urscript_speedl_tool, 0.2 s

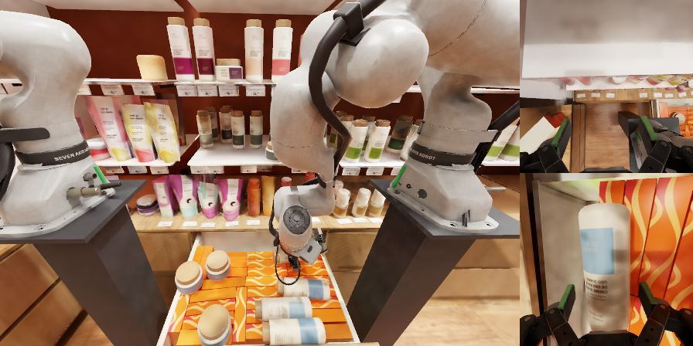R 128 620 497, 9 90 43, 15 41 -90, 87. L -700 -105 547, 0 87 49, 100 -2 4, 91. Camera 851, 1 46 89, 100 -1 0

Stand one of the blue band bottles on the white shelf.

speedl(in_tool([0.000, 0.000, 0.000, 0.00, 0.00, 0.00]), a=5) # right
rq_move(13) # right
speedl(in_tool([0.000, 0.000, 0.000, 0.00, 0.00, 0.00]), a=5) # left
rq_move(0) # left
